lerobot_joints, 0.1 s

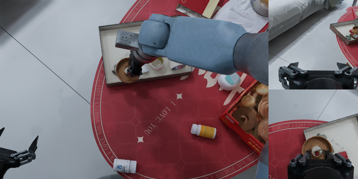R joints -126 -81 66 85 93 -26 -22, 496 13 81, 3 25 -97, 99 -17 -1, 32. L joints 108 -79 -72 -135 -16 35 41, 299 330 129, 77 -22 -59, -25 -97 3, 104. Camera 163 4 1101, 25 -1 -97, -2 -100 0
{"right_j1.pos": -126.5, "right_j2.pos": -80.9, "right_j3.pos": 66.5, "right_j4.pos": 85.3, "right_j5.pos": 92.9, "right_j6.pos": -25.8, "right_j7.pos": -22.2, "right_grip.pos": 30, "left_j1.pos": 107.6, "left_j2.pos": -78.8, "left_j3.pos": -71.8, "left_j4.pos": -134.6, "left_j5.pos": -15.9, "left_j6.pos": 35.0, "left_j7.pos": 41.5, "left_grip.pos": 100}

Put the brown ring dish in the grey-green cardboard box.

{"right_j1.pos": -129.7, "right_j2.pos": -83.5, "right_j3.pos": 67.6, "right_j4.pos": 76.3, "right_j5.pos": 89.3, "right_j6.pos": -25.6, "right_j7.pos": -28.0, "right_grip.pos": 0, "left_j1.pos": 107.6, "left_j2.pos": -78.8, "left_j3.pos": -71.8, "left_j4.pos": -134.6, "left_j5.pos": -15.9, "left_j6.pos": 35.0, "left_j7.pos": 41.5, "left_grip.pos": 100}
